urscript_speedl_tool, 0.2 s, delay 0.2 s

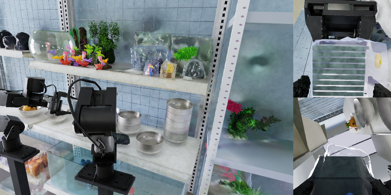R -279 330 791, -77 14 62, -13 92 -37, 46. L -322 318 780, 98 18 11, -13 92 -36, 64. Camera 507, 2 31 95, 100 -5 0

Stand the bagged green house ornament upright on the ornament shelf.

speedl(in_tool([0.000, 0.000, 0.000, 0.00, 0.00, 0.00]), a=5) # right
rq_move(255) # right
speedl(in_tool([0.009, 0.008, -0.055, -0.01, 0.03, -0.01]), a=5) # left
rq_move(79) # left
